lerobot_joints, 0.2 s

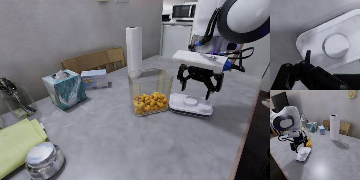R joints -11 16 8 -137 -5 152 88, 501 -26 74, 0 0 -100, 100 1 0, 87. Camera 372 433 357, 60 -61 -52, -73 -69 -3
{"j1.pos": -11.5, "j2.pos": 15.8, "j3.pos": 8.0, "j4.pos": -136.7, "j5.pos": -4.8, "j6.pos": 152.3, "j7.pos": 88.0, "grip.pos": 99}

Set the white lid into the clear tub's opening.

{"j1.pos": -10.3, "j2.pos": 20.8, "j3.pos": 7.2, "j4.pos": -134.8, "j5.pos": -6.1, "j6.pos": 155.2, "j7.pos": 89.9, "grip.pos": 96}
